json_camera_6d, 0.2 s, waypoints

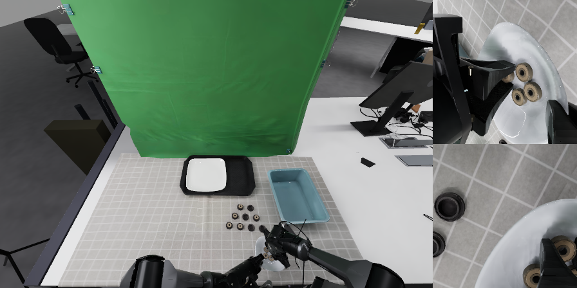R 245 450 750, 18 65 74, 43 63 -65, 21. L 170 473 710, 64 18 75, -54 79 28, 3. Camera 923, -2 -69 -72
{"right": {"position": [0.245, 0.450, 0.750], "rotation": [0.887, -0.432, 0.163, 0.426, 0.627, -0.653], "gripper": 0.021}, "left": {"position": [0.170, 0.473, 0.710], "rotation": [0.542, 0.584, -0.604, -0.541, 0.793, 0.280], "gripper": 0.003}}

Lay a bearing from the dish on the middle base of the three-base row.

{"right": {"position": [0.235, 0.418, 0.734], "rotation": [0.887, -0.430, 0.171, 0.431, 0.636, -0.640], "gripper": 0.008}, "left": {"position": [0.170, 0.471, 0.710], "rotation": [0.543, 0.585, -0.602, -0.537, 0.793, 0.287], "gripper": 0.000}}
